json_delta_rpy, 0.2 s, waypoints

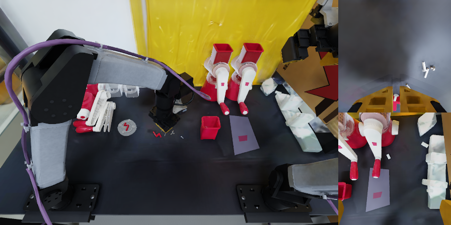R 276 -360 298, 43 -1 -90, -3 -100 0, 93. L 239 17 23, -2 3 -100, -70 -72 0, 2. Camera -88 1 526, 63 -1 -78, 0 -100 1

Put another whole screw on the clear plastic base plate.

{"right": {"position": {"x": -0.1, "y": 0.1, "z": 0.2}}, "left": {"position": {"x": 4.9, "y": 37.6, "z": 33.1}, "rotation": {"roll": -1.2, "pitch": -1.0, "yaw": 1.1}, "grip": 0.00}}
